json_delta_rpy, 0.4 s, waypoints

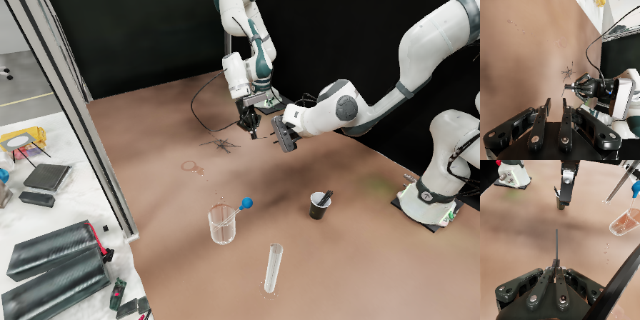R 385 -63 159, 0 53 -85, 99 14 8, 3. L 381 70 230, 3 -73 -69, 0 -69 73, 30. Camera 924 659 789, -41 -64 -65, -84 54 0

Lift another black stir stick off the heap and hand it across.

{"right": {"position": {"x": 0.9, "y": 15.3, "z": 5.4}, "rotation": {"roll": 4.3, "pitch": 3.3, "yaw": -4.9}, "grip": 0.00}, "left": {"position": {"x": 2.3, "y": -10.1, "z": -6.1}, "rotation": {"roll": -5.4, "pitch": 1.0, "yaw": -0.3}, "grip": 0.33}}
